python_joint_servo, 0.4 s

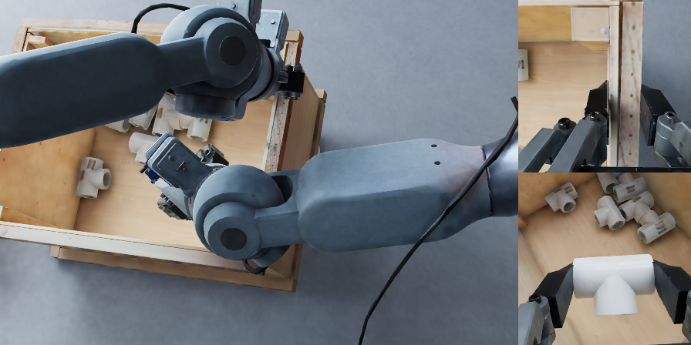R joints 1 81 -73 98 107 -34 58, 374 168 241, 34 28 -90, 76 -64 9, 60. L joints 152 53 -96 -102 -150 20 -44, 470 25 321, 20 -29 -94, -15 -95 26, 20. Camera 131 63 1330, 22 0 -98, 0 -100 0
right.servo_j([0.013, 1.410, -1.273, 1.713, 1.875, -0.585, 1.013])
right.gripper.move(0.060)
left.servo_j([2.647, 0.933, -1.681, -1.782, -2.621, 0.346, -0.762])
left.gripper.move(0.020)

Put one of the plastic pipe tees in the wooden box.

right.servo_j([-0.042, 1.503, -1.278, 1.527, 2.062, -0.536, 1.084])
right.gripper.move(0.019)
left.gripper.move(0.000)
